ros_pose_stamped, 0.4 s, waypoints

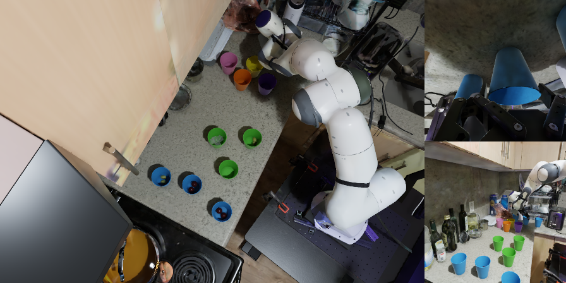R 494 -503 67, -37 -45 -82, 77 -64 0, 87. Camera 285 389 1424, 17 -22 -96, -79 -61 0
pose: {position: {x: 0.4940, y: -0.5026, z: 0.0674}, orientation: {x: 0.862, y: 0.407, z: -0.274, w: 0.129}}
gripper: {position: 0.0871}

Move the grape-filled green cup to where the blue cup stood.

pose: {position: {x: 0.4991, y: -0.4931, z: 0.1004}, orientation: {x: 0.863, y: 0.403, z: -0.275, w: 0.128}}
gripper: {position: 0.0876}
